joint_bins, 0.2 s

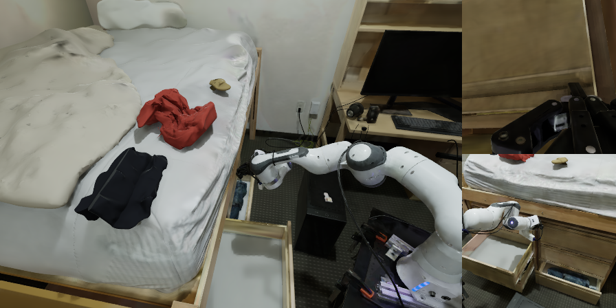R joints -36 92 52 -65 17 193 -81, 863 -114 -452, 81 13 -57, -13 99 4, 0. Camera 340 667 484, 43 -62 -65, -82 -57 0

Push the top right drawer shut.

134 131 129 138 128 126 128 0
